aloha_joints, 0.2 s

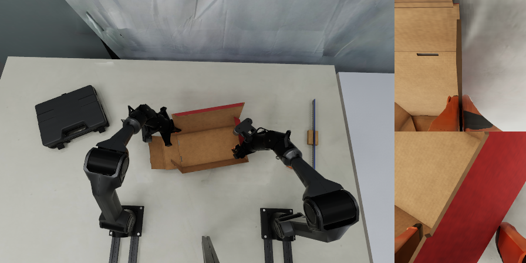R joints 14 95 -48 27 37 -44, 291 -153 80, 15 32 -93, 64 -75 -16, 70. L joints -8 117 -70 -49 51 -78, 357 110 65, 8 -59 -80, 98 19 -5, 2. Camera 60 22 971, 31 0 -95, 2 -100 0
[-0.148, 2.039, -1.216, -0.853, 0.888, -1.364, 0.02, 0.245, 1.652, -0.838, 0.474, 0.641, -0.760, 0.70]

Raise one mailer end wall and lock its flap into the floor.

[-0.139, 2.042, -1.221, -0.856, 0.879, -1.395, 0.00, 0.167, 1.710, -0.905, 0.549, 0.852, -1.023, 0.79]
